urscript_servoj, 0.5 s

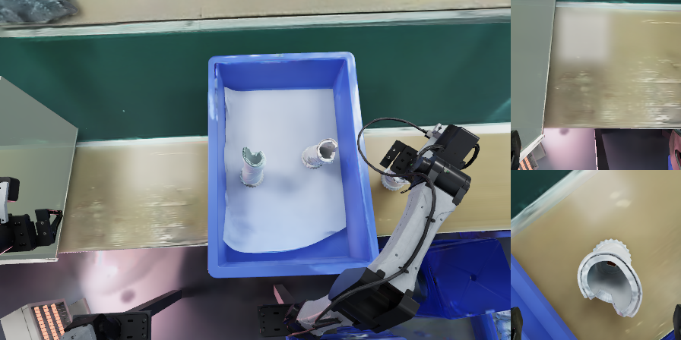R joints -38 112 107 -61 -1 -1, 368 -537 190, 33 -24 -91, -60 -80 -1, 97. L joints 13 77 98 -85 6 10, 270 294 315, 46 -1 -89, 2 -100 2, 98. Camera 179 -148 965, 25 -1 -97, -5 -100 0
servoj([-0.6697, 1.9556, 1.8698, -1.0675, -0.0172, -0.0178]) # right
rq_move(2) # right
servoj([0.2282, 1.3382, 1.7165, -1.4829, 0.1125, 0.1807]) # left
rq_move(0) # left

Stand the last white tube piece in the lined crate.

servoj([-0.7008, 2.0117, 1.9122, -1.0909, -0.0025, 0.0006]) # right
rq_move(0) # right
